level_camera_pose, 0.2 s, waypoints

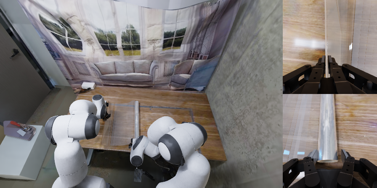R -16 1115 418, -1 78 62, 100 0 1, 51. L -322 1080 627, -3 100 2, 100 3 2, 6. Camera 1145, 1 75 66, 100 -2 0
R496779355499578562600500501051 L419770407497600502600503502006

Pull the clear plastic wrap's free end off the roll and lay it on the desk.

L417778408500600499600500501000
